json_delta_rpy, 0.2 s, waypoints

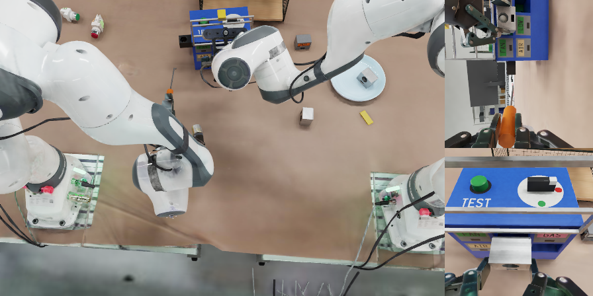R 374 52 126, 63 8 -77, 13 -99 0, 51. L 216 202 140, 97 15 -18, -17 -3 -98, 17. Camera -250 19 1061, 34 2 -94, 6 -100 0

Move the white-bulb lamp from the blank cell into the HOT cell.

{"right": {"position": {"x": 7.9, "y": 1.1, "z": 1.8}, "rotation": {"roll": 0.1, "pitch": -0.4, "yaw": -0.2}, "grip": 0.44}, "left": {"position": {"x": 0.1, "y": -0.6, "z": -0.4}, "rotation": {"roll": 0.1, "pitch": -0.1, "yaw": -0.1}, "grip": 0.00}}
